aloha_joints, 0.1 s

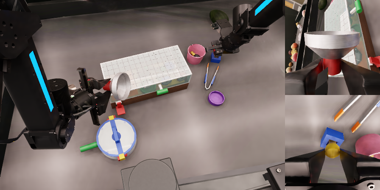R joints -18 173 108 -4 -8 -16, 504 -395 46, 37 1 -93, 0 100 1, 26. L joints -14 156 45 83 32 -98, 375 59 171, 59 -69 -42, -58 1 -82, 30. Camera 32 38 713, 47 -11 -88, -24 -97 0
[-0.249, 2.728, 0.782, 1.446, 0.558, -1.707, 0.36, -0.323, 3.013, 1.887, -0.074, -0.142, -0.278, 0.31]

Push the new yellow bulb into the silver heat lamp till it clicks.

[-0.249, 2.728, 0.782, 1.446, 0.558, -1.706, 0.00, -0.324, 2.939, 1.827, -0.089, -0.142, -0.279, 0.00]
